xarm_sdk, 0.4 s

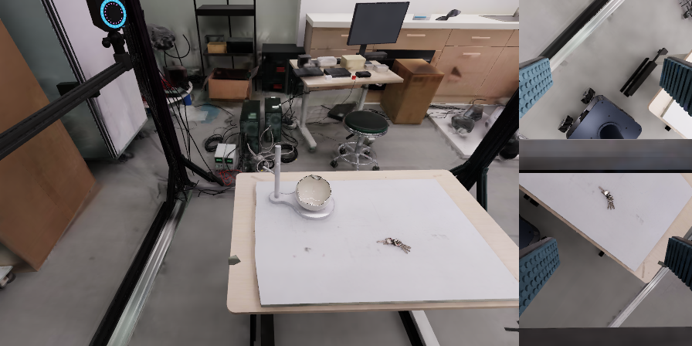R 357 -494 473, 32 -1 -95, 60 -77 21, 84. L 351 496 466, 30 -1 -95, 62 -76 20, 84. Base. Camera 105 1 753, 75 -1 -66, -2 -100 0
right.set_servo_cartesian([357.1, -493.8, 473.0, 167.4, -14.1, 41.2])
right.set_gripper_position(850)
left.set_servo_cartesian([350.5, 496.2, 466.5, 167.9, -12.5, 42.0])
left.set_gripper_position(850)
base.move(0.0, 0.0, 0.0)

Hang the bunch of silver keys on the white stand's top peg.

left.set_servo_cartesian([350.5, 496.0, 466.4, 167.9, -12.5, 42.0])
base.move(8.6, -4.4, 2.3)
